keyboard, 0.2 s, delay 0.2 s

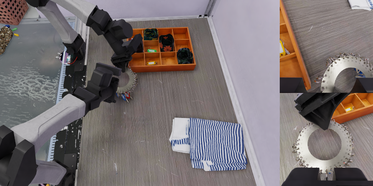R -120 745 367, 24 74 63, 94 -2 -33, 1. L -77 748 511, 45 82 -35, -34 -21 -92, 26. Camera 832, 0 89 45, 100 0 0

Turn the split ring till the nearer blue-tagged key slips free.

R> a1 f1 s2 i5 l2 x1 L> x26
